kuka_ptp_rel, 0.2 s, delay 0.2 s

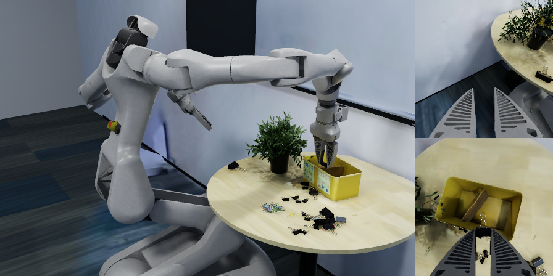R joints 30 -46 -107 -75 138 -66 -33, 446 -217 133, 17 14 -98, 21 -97 -10, 31. L joints 103 42 -43 -135 -22 71 -47, 277 394 112, 59 -26 -76, -40 -92 0, 40. Base. Camera -652 -1493 819, 41 84 -34, 90 -44 0

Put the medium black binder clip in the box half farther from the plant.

R: PTP_REL {A1 0.02, A2 0.07, A3 -0.24, A4 0.35, A5 1.14, A6 1.23, A7 -1.03}
R: GRIP(28.0)
L: GRIP(40.3)
